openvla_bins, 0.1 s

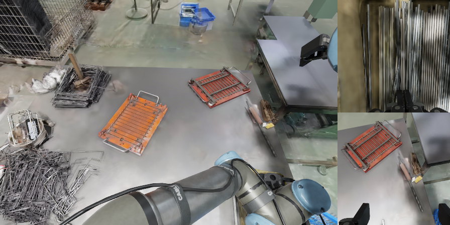R 394 -121 443, 11 15 98, 97 20 -14, 88. L 332 373 654, 0 56 83, 100 8 -5, 4. Camera 768, 0 -60 -80

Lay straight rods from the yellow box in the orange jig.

128 128 128 128 128 128 255 128 124 124 128 128 128 1
